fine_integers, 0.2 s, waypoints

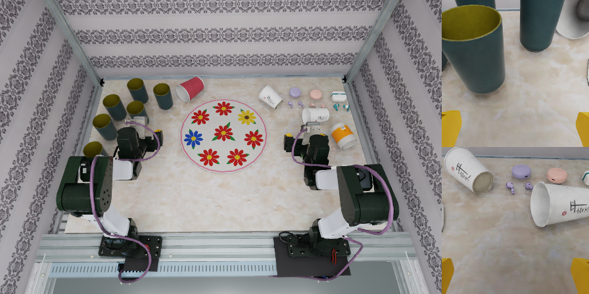R 378 -298 84, 91 -3 -41, -2 -100 4, 93. L 406 297 81, 89 -4 -45, -4 -100 0, 88. Camera -162 -1 955, 50 1 -87, 0 -100 -1
37827,-29827,8383,26036,96,16896,9300,40580,29750,8069,26594,-620,16333,8780

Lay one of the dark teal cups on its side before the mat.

37827,-29827,8384,26036,96,16896,9300,42443,31627,9065,26800,410,16832,8744
